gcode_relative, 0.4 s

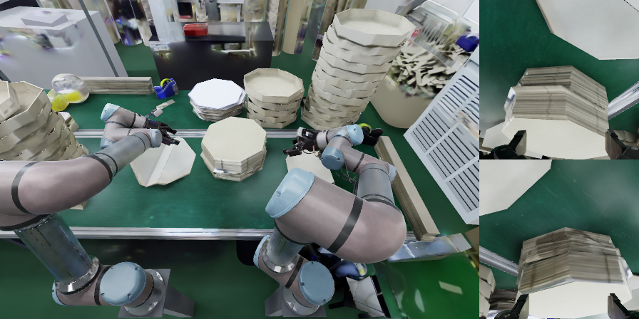R 559 -294 243, 43 61 -67, -78 62 6, 87. L 621 244 240, 21 -72 -66, 92 37 -11, 88. Camera -116 -54 970, 63 -1 -77, 0 -100 1

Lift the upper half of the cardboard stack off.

T1 G91 G1 X12.9 Y4.8 Z-13.0 A0.9 B-0.8 C3.2 S87.6
T2 G91 G1 X16.5 Y-7.8 Z-13.1 A-0.8 B-1.0 C-4.3 S87.6
